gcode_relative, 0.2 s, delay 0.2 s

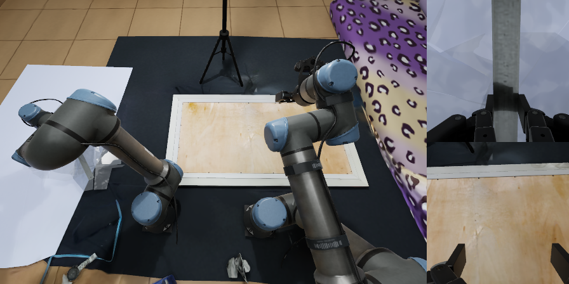R 369 -303 424, 47 0 -88, 0 -100 0, 88. L 330 733 56, 0 0 -100, 64 -77 0, 27. Camera -137 -40 1051, 46 3 -89, 4 -100 -1

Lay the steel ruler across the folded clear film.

T1 G91 G1 X0.0 Y0.0 Z0.0 A0.0 B0.0 C0.0 S87.6
T2 G91 G1 X0.0 Y0.0 Z0.0 A0.0 B0.0 C0.0 S59.7
